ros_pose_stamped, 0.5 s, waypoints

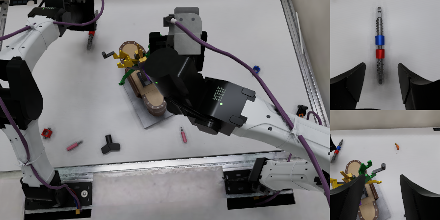R 302 -68 318, 98 -3 -20, -3 -100 -2, 59. L 570 216 87, 70 -13 -70, -18 -98 1, 56. Camera -30 -28 804, 33 -1 -94, -7 -100 -1
right_pose: {position: {x: 0.3017, y: -0.0685, z: 0.3184}, orientation: {x: 0.775, y: -0.020, z: 0.632, w: 0.003}}
right_gripper: {position: 0.0593}
left_pose: {position: {x: 0.5700, y: 0.2164, z: 0.0869}, orientation: {x: 0.919, y: -0.082, z: 0.383, w: 0.037}}
left_gripper: {position: 0.0564}

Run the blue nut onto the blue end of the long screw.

right_pose: {position: {x: 0.3019, y: -0.0682, z: 0.3179}, orientation: {x: 0.775, y: -0.019, z: 0.632, w: 0.003}}
right_gripper: {position: 0.0603}
left_pose: {position: {x: 0.5763, y: 0.2223, z: 0.0447}, orientation: {x: 0.918, y: -0.079, z: 0.386, w: 0.034}}
left_gripper: {position: 0.0510}
